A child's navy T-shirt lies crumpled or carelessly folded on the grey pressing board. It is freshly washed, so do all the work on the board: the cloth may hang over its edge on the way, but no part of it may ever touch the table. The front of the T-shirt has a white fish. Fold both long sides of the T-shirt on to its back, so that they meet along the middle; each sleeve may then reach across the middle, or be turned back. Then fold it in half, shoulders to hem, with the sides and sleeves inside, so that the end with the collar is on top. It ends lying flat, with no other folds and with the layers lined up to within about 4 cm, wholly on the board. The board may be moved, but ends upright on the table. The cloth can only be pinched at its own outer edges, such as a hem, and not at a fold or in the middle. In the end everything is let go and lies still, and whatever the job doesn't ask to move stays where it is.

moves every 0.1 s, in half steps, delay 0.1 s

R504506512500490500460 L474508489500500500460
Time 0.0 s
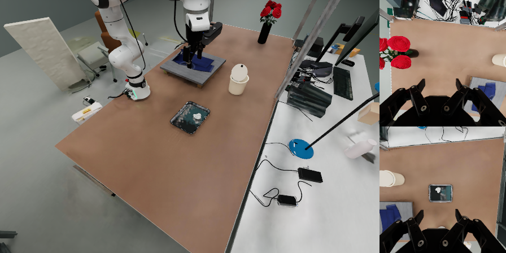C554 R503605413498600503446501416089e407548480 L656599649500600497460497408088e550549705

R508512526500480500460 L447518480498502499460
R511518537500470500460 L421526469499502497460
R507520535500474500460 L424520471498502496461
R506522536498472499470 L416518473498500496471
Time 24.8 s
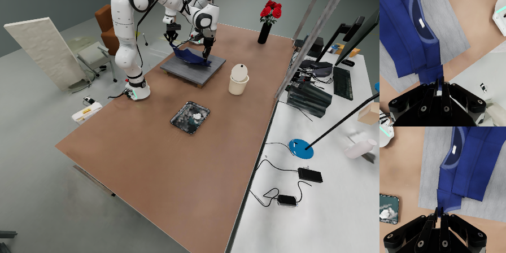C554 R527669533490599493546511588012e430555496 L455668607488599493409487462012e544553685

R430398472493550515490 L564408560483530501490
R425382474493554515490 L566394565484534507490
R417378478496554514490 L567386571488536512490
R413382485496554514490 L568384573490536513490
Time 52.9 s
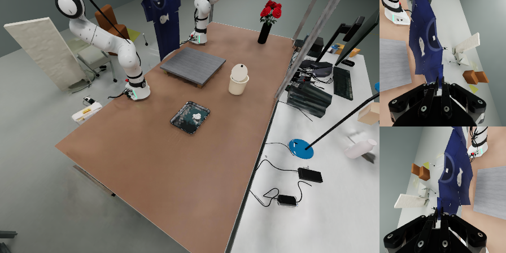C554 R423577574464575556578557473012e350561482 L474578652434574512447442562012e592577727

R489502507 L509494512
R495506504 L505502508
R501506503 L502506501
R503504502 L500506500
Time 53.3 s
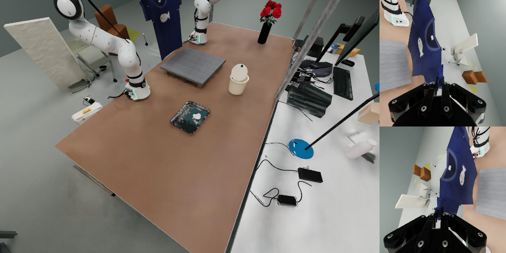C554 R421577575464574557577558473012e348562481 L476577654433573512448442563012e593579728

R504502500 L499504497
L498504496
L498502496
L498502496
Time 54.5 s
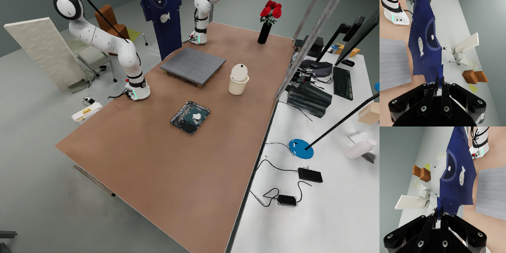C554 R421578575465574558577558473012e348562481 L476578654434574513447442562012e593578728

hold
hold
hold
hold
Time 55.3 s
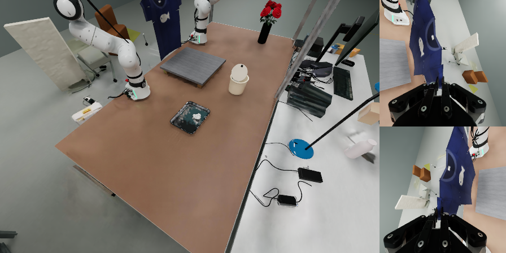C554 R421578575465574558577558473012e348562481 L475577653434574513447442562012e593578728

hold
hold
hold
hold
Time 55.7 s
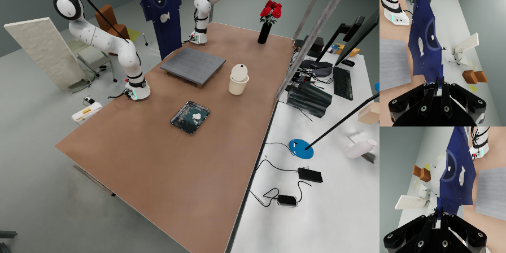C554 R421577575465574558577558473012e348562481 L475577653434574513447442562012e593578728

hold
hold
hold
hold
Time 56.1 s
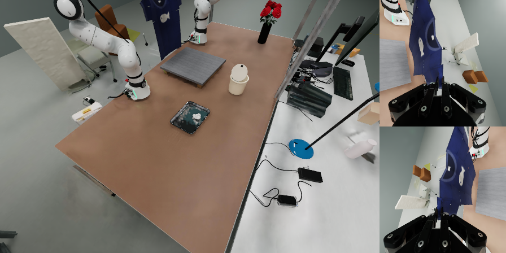C554 R421577575465574558577558474012e348562481 L475577653434574513448442562012e593578728

hold
hold
hold
hold
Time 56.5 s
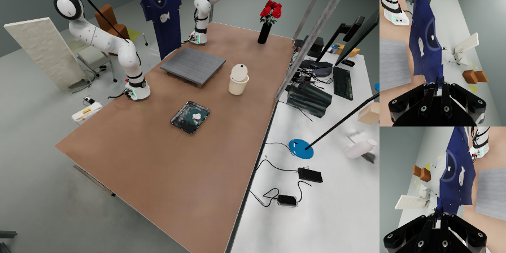C554 R421577575465574558577558474012e348562481 L475577653434574513448442562012e593578728

hold
hold
hold
hold
hold
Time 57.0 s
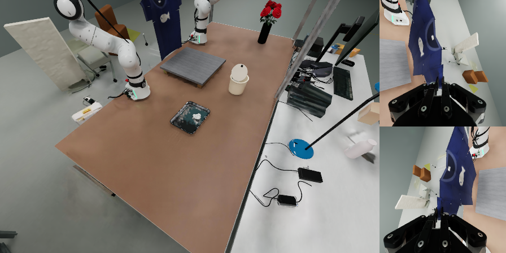C554 R421577575465574558577558474012e348562481 L475577653434574513448442562012e593578728

hold
hold
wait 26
R519518488 L520520486
R539536474 L538538472
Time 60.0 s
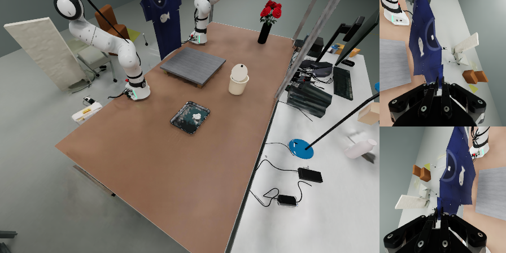C554 R422578575465574557577557473012e348562481 L476577653434574513448442562012e593578728

R542538474 L542540469
R556538466 L556538461
R569532460 L565532458
R570526461 L564524459
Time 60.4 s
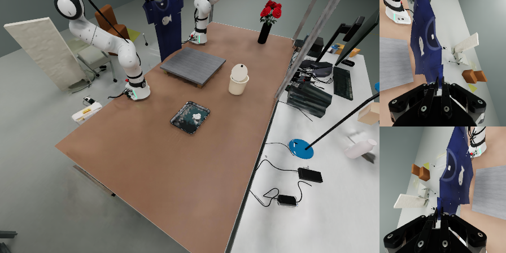C554 R428582569465575556578557473012e351560481 L483582648433573514448441561012e593579728

R577524458 L572520454
R580524457 L577520450
R575520461 L570518453
R575528461 L570530453
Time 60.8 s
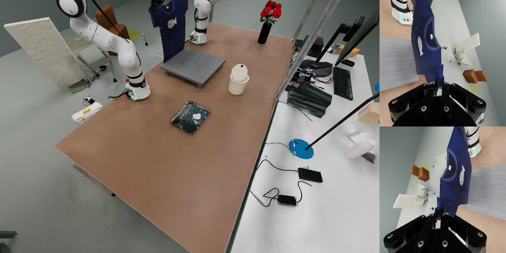C554 R438585562465574557577558473012e356557482 L493585641433573514448440561012e595581728

R575538461500502500490 L567542454497498498490e520528493
R568540464 L560548459
R567550466500504500490 L559556461
R569558467 L558562462497498498490
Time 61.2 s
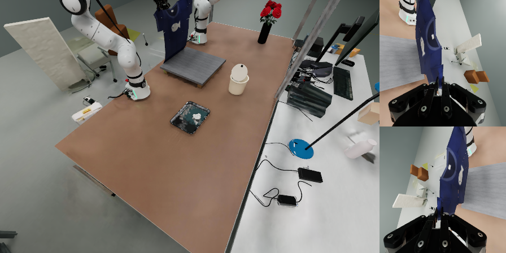C554 R447590556464574557577558473012e361554483 L502590634433573513447441561012e596583728

R571566468 L559568463
R572574466503506499490 L559572463
R572578466503506499490 L559574463497498498490
R570580465503506499490 L557576464
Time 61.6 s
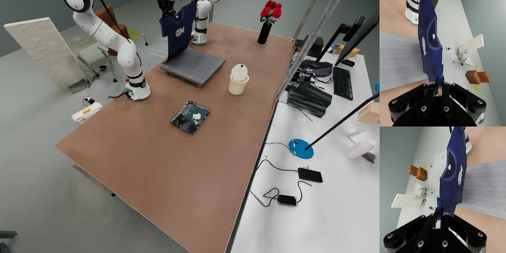C554 R456599550464574557576559472012e367552484 L512600628433573512446441560012e598586728

R552560475 L538556476
R552558475 L537554473
R557560471500506496490 L539556470496498500490
R565568466500506496490 L549564462
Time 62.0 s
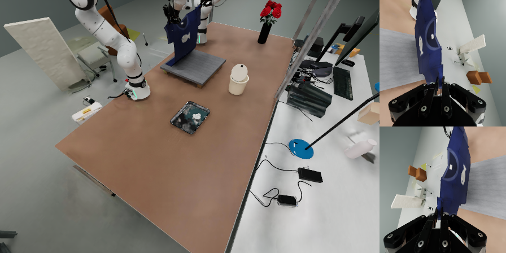C554 R464607545464574558575559471012e373550485 L519608624433573512445441559012e599588728

R551558473502506497490 L538552467
R555560470 L539552463
R559564468501506498490 L541554459496498500490
R567570463499506497490 L548562452
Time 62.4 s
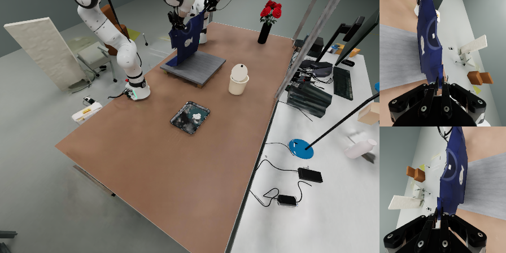C554 R471615540466574558575559470012e379548486 L527615620432573511445440558012e600589727

R554556472 L534550460
R556556468 L534552455497498498490
R562556467501504498490 L536554452
R572560462501506498490 L543560444497498498490
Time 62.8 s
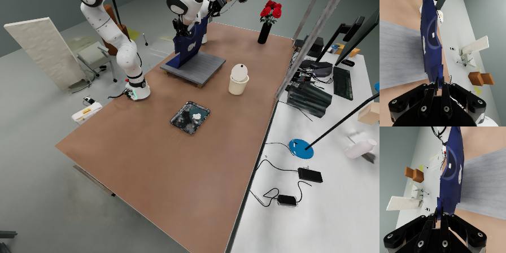C554 R478623536466574559574559469012e386547487 L535623615432573510444440557012e601591726

R561548469 L532548451
R565550466 L533550450
R568554464 L534554448497498498490
R576560459499504497490 L541562443
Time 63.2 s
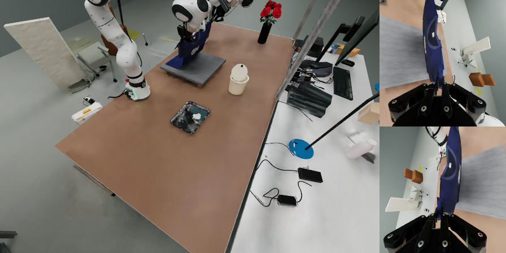C554 R485630530467573560573560467012e394547487 L543630610432573509443439556012e602593723

R563548468 L531552453
R563554468499506497490 L530556450497498498490
R565558466498506499490 L531560449496496495490
R567562466497506498490 L535568446496496495490e506506464
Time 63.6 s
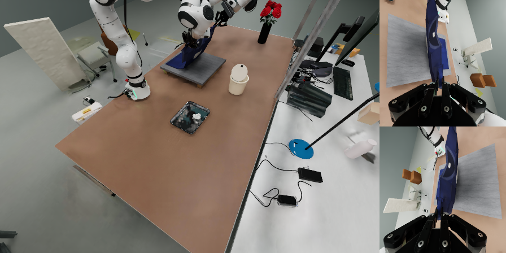C554 R493638525468573560572560466012e403547487 L550637605432573508442439554012e603594720

R557554471498506499490 L526558453e503506467
R553550474 L521554457498498496490
R548546478499504497490 L516550461
R546540478499506497490 L514546462499498495490
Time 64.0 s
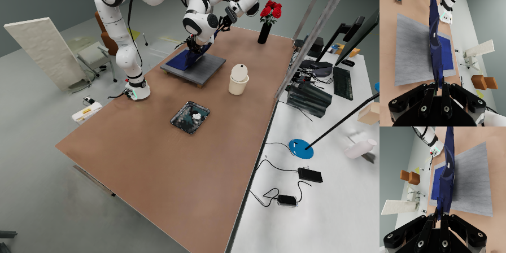C554 R499645521469574560571560464012e411548487 L556644601431572506441439552012e604596717

R539536482499506497490 L510542464
R534530486 L505538468
R531524488 L501534471497500493490
R530522490 L498532473497500493490
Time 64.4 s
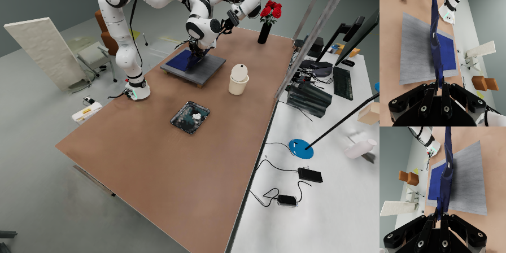C554 R502649519469574560570560462012e416549487 L560648598431573506440439551012e604597715

R528520491 L497532475
R527520490499504497490 L497532475
R526522492 L497532475
R523518493 L493528477
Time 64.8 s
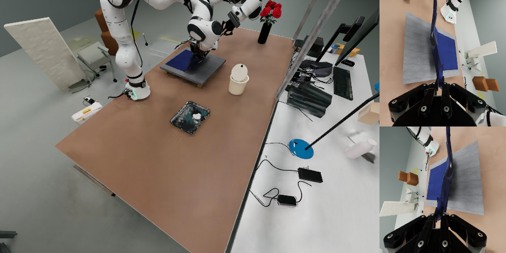C554 R505651517470574560570560462012e418550487 L562650597432573505439439551012e605597714

R519514495 L489524479
R515510498 L485520482
R513508498 L485518482
R513508498 L485516486
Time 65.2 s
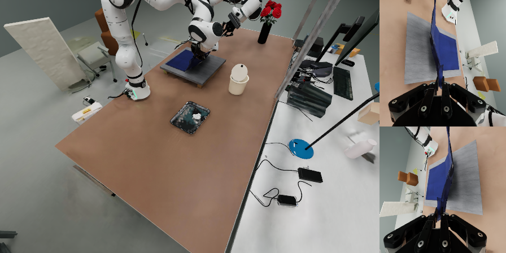C554 R505652517470574560570560461012e419550487 L562651596433574505438440551012e605597713

R510506499 L488510493
R506504501 L492506498
R505502503
R501500505 L500502504
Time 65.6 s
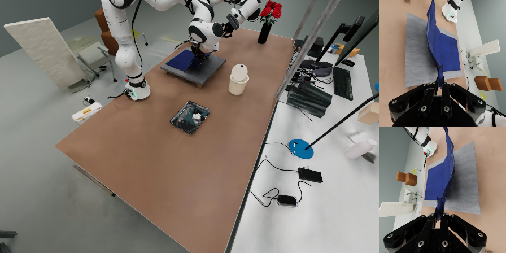C554 R507653516471575560571559460012e420550487 L560653594434575505438441552012e605597711

R501498505 L500500504
R501498505 L500500504
R500498504 L500500504
L500500504
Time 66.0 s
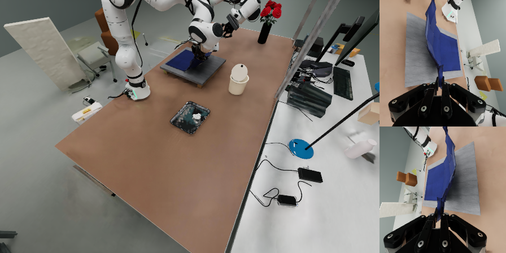C554 R507653517471575560571559461012e420550487 L560653594434575505438441552012e605597711

hold
hold
hold
hold
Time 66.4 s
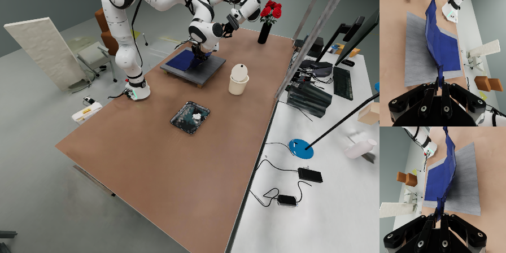C554 R507653517471574560571559461012e421551487 L560653594433575505438441552012e605598711

hold
R505528496504500505490 L509524493503502507490
R511554490509498508490 L519552488505506510490
R513568487510498511490 L523564486508506514490
R519582484511496513490 L527576479508508519490
R525588482512496514490 L526580476511510521490
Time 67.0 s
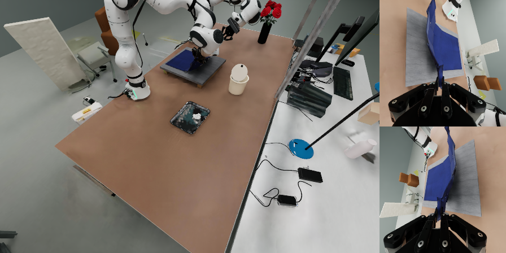C554 R507660515469571563568563463012e427553486 L563661594431572507441438552012e606601709

R524576487511496513490 L524572479510512518490
R527576486512498514490 L525576478513508517490
R528576484511500516490 L528578477516504516490
R524560487510500515490 L525566482515502514490
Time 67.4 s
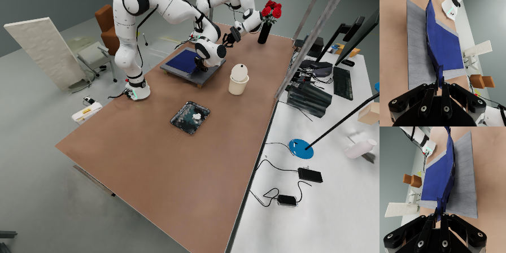C554 R511673513466566566565568466012e439559485 L567673591426566511447432551012e607608702

R530562481506502517490 L531568479514498511490
R537562478503506518490 L536570475516494508490
R531544484502504515490 L530554481514496504490e492526446
R537542478498510515490 L536552475516494500490e487518443
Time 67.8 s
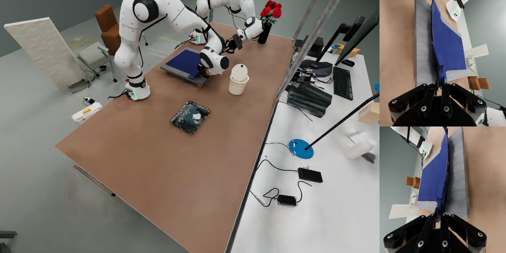C554 R515684510464563568560572465012e448566483 L572683587423563511448428545012e607614697

R543540475492514516490 L541550471518492497490
R535526481492512514515 L533534476515494498514
R523516488493508512515 L519520484513496498514
R512506496497504510515 L506506494511500502514
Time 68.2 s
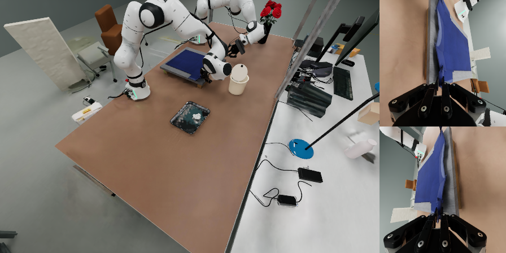C554 R520689507465563569555573461020e453571481 L577689584424564510444427540020e606616692

R505500499498502508507 L499502502511502502506
R501498498498502508500 L497502505511502502500
R498496499498500508500 L494502506510502503500
R496496500499500506500 L493502503508500502500
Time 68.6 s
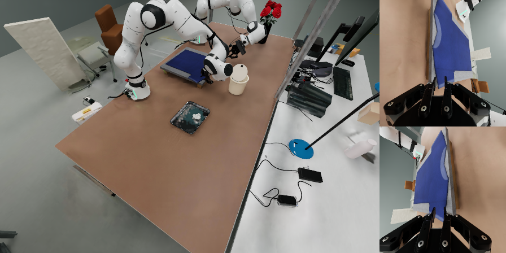C554 R521689506465564569554574459027e454572481 L577689584424564511444427539026e606616690

R496498500 L495500501508500502500
R495500497 L496500500
R495502497
R497502498
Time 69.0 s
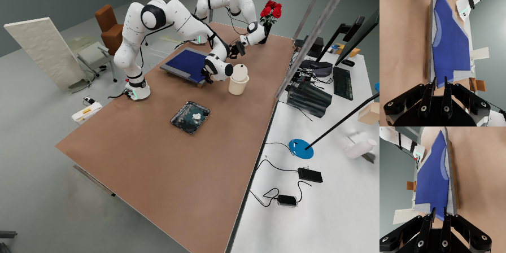C554 R521688507464563569552575459027e455572481 L577689584424563514445425537026e605616689

R512490488485502493500 L515488490496494488500
R530478478473506486500 L531476479492490474500
R530464474463510480500 L537462480491488460500
R522448476457512474500 L536452491490488450500
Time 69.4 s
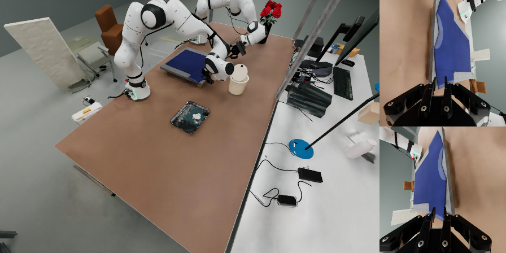C554 R525688504467569565553570452027e452570483 L579687581426567510440428535026e605613690

R492436486454512475500 L521444515492490444500
R465432493454512475500 L507442535492490439500
R441432502454512475500 L492446551492490439500
R429436506454514475500 L483452562495490439500
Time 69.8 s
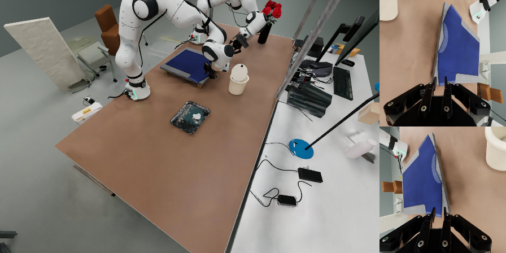C554 R527679502478585549557552436027e441561487 L581677580443582503423445533026e603601696

R416446515462508470508 L468464572490496443509e448358602
R407454523467502466508 L456474576485500447509e440368604
R399468533476492462507 L443490580478508454507
R395476542482484461500 L433500584475512460500
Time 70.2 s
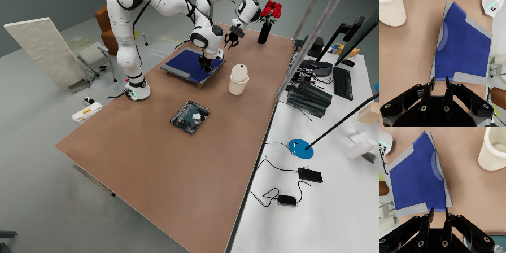C554 R519672506490594533561532428036e422551489 L575669586461592497413465535036e599586708

R408486536487484467500 L443508571477512468500
R410490537489482468500 L438512568477514472500
R417492534489482468500 L437510558475514476500
R422494533490482466500 L436508552475514476500
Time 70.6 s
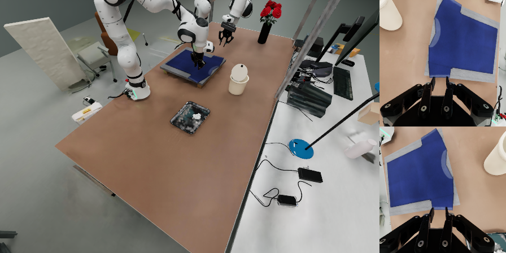C554 R509670513499596529570521432036e406547488 L566669595472595490412479543036e594579720

R440494522491486472500 L451506538481512481500
R446492516492486474500 L457504533483510482500
R454492510493486477500 L464502525483508485500
R459494510493486477500 L466500522483508485500
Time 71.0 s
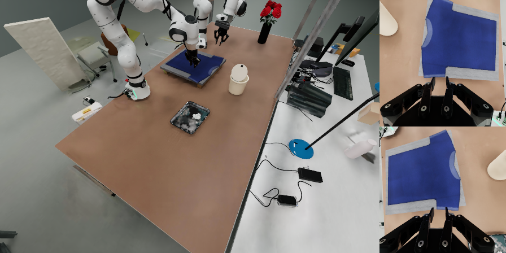C554 R502670517506596526575513435036e396546487 L560669600476596485414486548036e592577727

R463494508493488480500 L469500521483508485500
R466496505495488481500 L473500519485506486500
R470494503494488483500 L474500517487506487500
R473494502494490483500 L476500513486506489500
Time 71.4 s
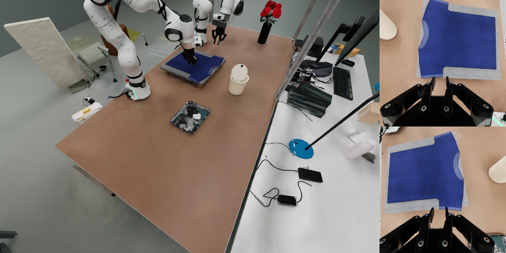C554 R498670520510596526577509437036e391547487 L556669603479596482415491551036e591576730

R475494503494490483500 L477498512486506489500
R475494503494490483500 L477498512486504489500e475480527
R478496501496490484500 L480498509487504490500
R483496497495492485500 L486498508489502491500
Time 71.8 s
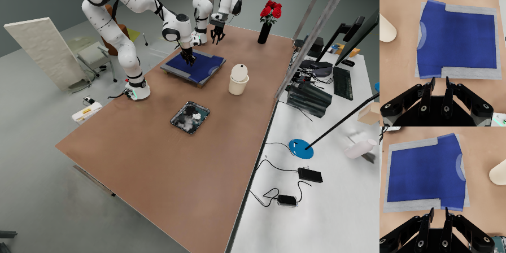C554 R496670521512596525579506439036e388547486 L554669604480596479415494553036e590576732

R487496495496494488500 L491500504491502492500
R491496492496494488500 L492500502491502492500
R492496493496494488500 L493498500492502490500
R492496493496494488500 L493498500493502491500
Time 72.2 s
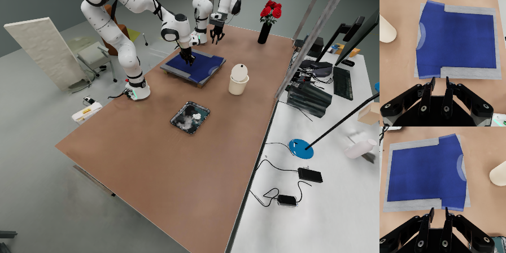C554 R495670521513596525580504440036e386547486 L553669604481596478416495553036e589575733

R491496492496496491500 L495500501495502492500
R492496493499496495500 L497500501496500495500
R497496493
R501498494
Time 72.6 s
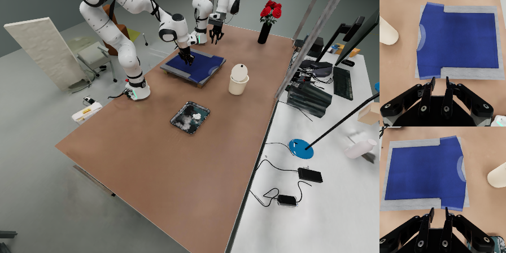C554 R494669521517596524581500442036e383547485 L552669605484596476416500554036e587574734

R503500495
R505502496
R504502498
hold
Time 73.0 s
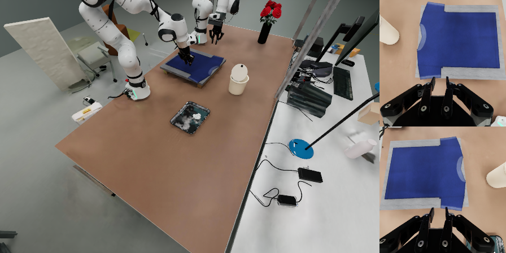C554 R494669520517596524581500442036e382548485 L552669605484596476416500554036e587573734

hold
R503502502
R503502502
R503502502
R503502502
hold
R503500502
R503498502
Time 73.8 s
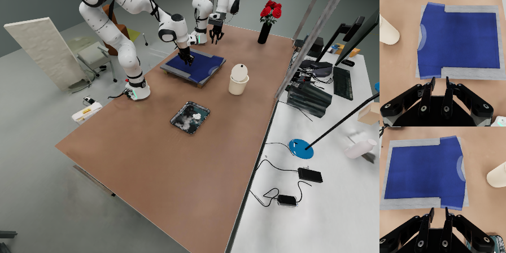C554 R494669520517596524581500442036e383547485 L553669605484596475415500553036e587573734

R503498502
hold
hold
hold
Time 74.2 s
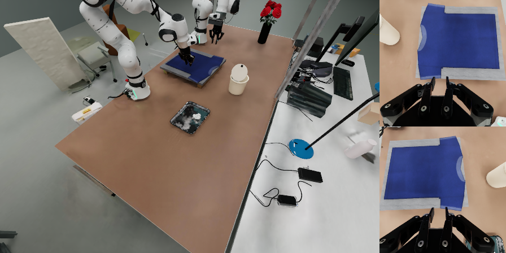C554 R495669520517596524581500442036e384547486 L552669604484596475415500553036e587574734

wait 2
R499528502499500502500 L502532497504502498500
R500558500496502502500 L505562491507502497500
R502570501 L505574487507500497500
R503588502493502503500 L509584482505500496500
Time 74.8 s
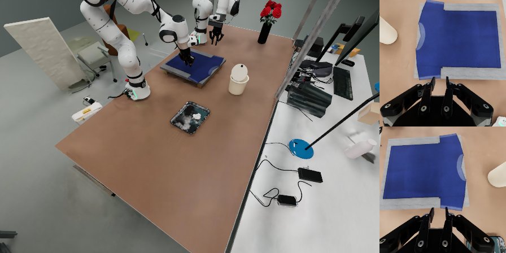C554 R495674520515596523581501441036e388547487 L552675605483596477416498554036e589574731

R502590504493500503500 L511580481504498493500
R503586507 L515576483505498491500
R503562507 L515552486503498490500
R505548508 L514540488501498491500
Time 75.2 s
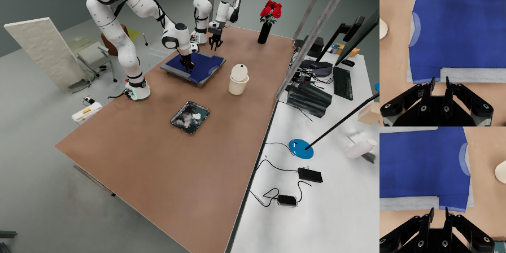C554 R495686519513597520581502441036e398547490 L552686603483597480416496555036e590574722

R505538508 L515534490500498493500
R507524509 L513526494500498493500
R505524508 L512526496
R506524506 L510524495
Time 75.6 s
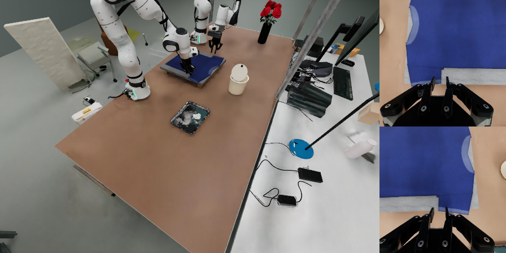C554 R495690519512597520581502442036e404547491 L553690602484597481416497555036e590574718

R506524506 L509524496
R506518506 L508518498
R507518504 L508518498
R505518503 L510516499
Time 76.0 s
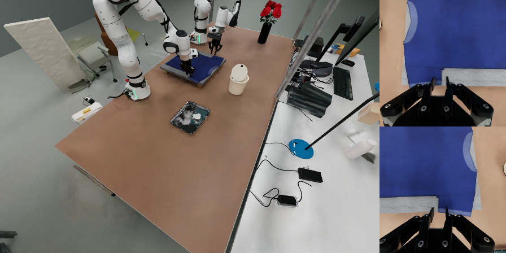C554 R495693520512597520581502442036e407547492 L553693602485597481416497555036e591574715

R505520503 L510520499
R505520503 L508520498
R505516503 L508514498
R506510501 L508508498
